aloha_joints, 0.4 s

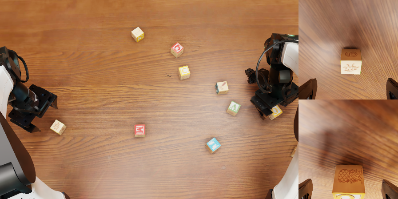R joints -5 120 79 -67 11 -33, 301 -311 27, -30 -16 -94, 50 -87 -1, 71. L joints 21 103 70 -65 6 -39, 269 334 79, -10 -16 -98, 87 -50 -1, 71. Camera 12 33 907, 35 2 -94, -1 -100 -2
[0.369, 1.795, 1.214, -1.142, 0.104, -0.686, 0.72, -0.092, 2.096, 1.372, -1.175, 0.184, -0.580, 0.72]

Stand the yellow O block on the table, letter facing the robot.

[0.369, 1.795, 1.214, -1.142, 0.104, -0.686, 0.73, -0.092, 2.096, 1.367, -1.173, 0.189, -0.579, 0.68]
